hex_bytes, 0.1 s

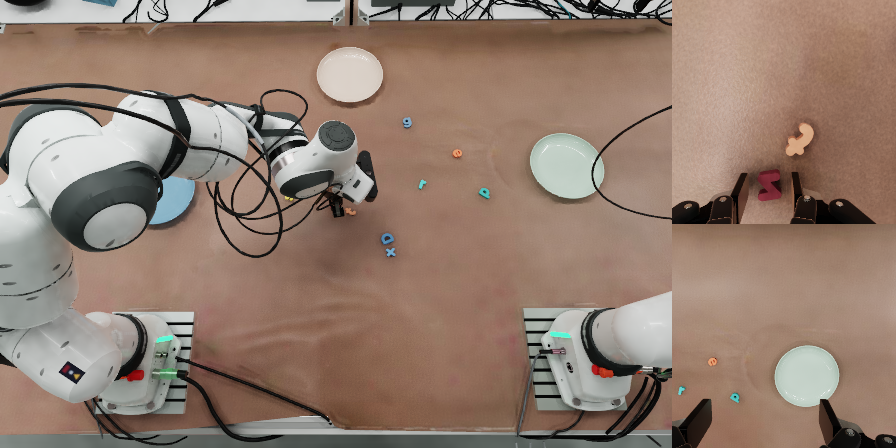R 531 614 640, 1 100 -2, 100 -1 -3, 89. L -14 1012 394, 0 100 -1, 16 -1 -99, 39. Camera 1027, -1 95 32, 100 1 0

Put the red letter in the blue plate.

800800800800800800000800800800800800800983
